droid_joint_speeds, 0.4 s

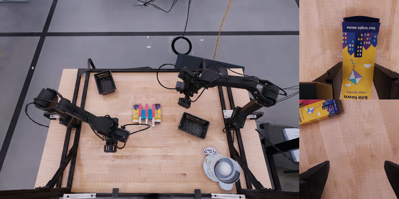R joints -28 89 60 -42 -11 -10, 127 -153 98, -1 37 -93, 96 -26 -11, 65. L joints -20 94 54 -50 0 -21, -89 220 39, 1 2 -100, -100 -2 -1, 33. Camera -303 11 1034, 41 1 -91, 1 -100 -1

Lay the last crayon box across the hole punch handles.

[0.00, 0.00, 0.00, 0.00, 0.00, 0.00, 0.22, 0.48, 0.26, 0.80, -0.53, -0.14, 0.49, 0.68]
